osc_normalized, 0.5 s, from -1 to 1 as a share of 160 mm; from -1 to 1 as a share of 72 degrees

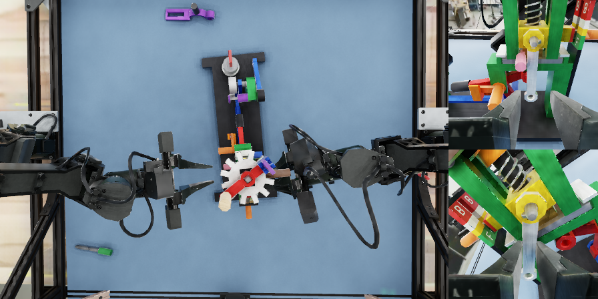R -72 -57 118, -24 95 -21, 80 7 -59, 12. L -60 56 112, 9 -96 -26, -100 -9 -1, 27. Camera 4 2 697, -2 3 -100, 0 -100 -3

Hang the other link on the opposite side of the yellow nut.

[0.025, 0.000, -0.019, 0.009, -0.098, 0.000, 1.00, 0.000, 0.000, 0.000, 0.000, 0.000, 0.000, 0.31]
